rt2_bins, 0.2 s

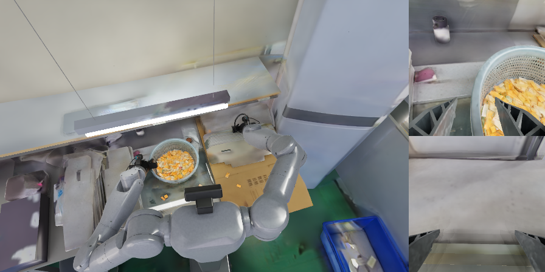R 645 -273 48, 72 5 -69, 8 -100 1, 82. L 441 263 112, 75 -13 -64, -6 -99 14, 41. Camera -184 7 1273, 54 -4 -84, -11 -99 -3

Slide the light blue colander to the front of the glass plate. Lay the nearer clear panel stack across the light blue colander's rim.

0 128 128 122 128 128 128 2 130 126 119 128 128 128 131
